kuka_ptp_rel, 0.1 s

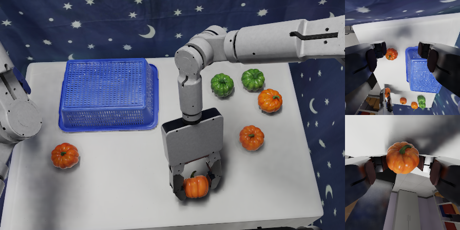R joints -3 102 135 57 -42 71 32, 237 -63 55, -44 -6 -90, 26 -96 -6, 79. L joints 11 98 62 59 -141 137 -59, 481 439 196, -13 -5 -99, 98 -14 -12, 101. Camera 66 21 1018, 40 -3 -92, -7 -100 0

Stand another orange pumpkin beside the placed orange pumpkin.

R: PTP_REL {A1 0.33, A2 -0.68, A3 1.31, A4 1.10, A5 -0.62, A6 -1.48, A7 -2.85}
R: GRIP(78.2)
L: GRIP(100.9)
